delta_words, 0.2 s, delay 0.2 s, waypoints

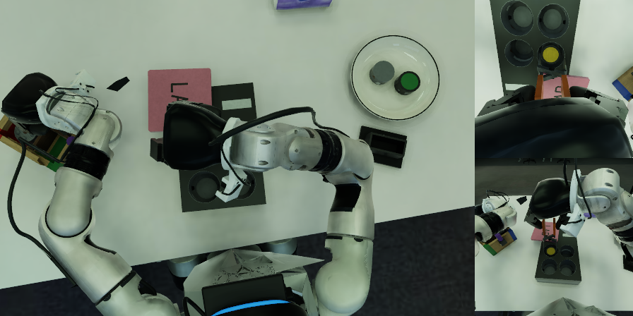R -70 574 99, -6 99 12, -98 -4 -18, 39, tips -30 62 129, -30 107 124, -56 44 53. L -328 680 167, -1 100 -4, -76 2 65, 44, tips 26 58 123, 31 113 125, 53 41 49. Camera 780, 0 99 12, 100 0 0

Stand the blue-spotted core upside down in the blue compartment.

R away 1 tipaway 0 open 2t500501500 L down 14 away 2 tipnear 1 tipright 4 close 14i500500500m500500500
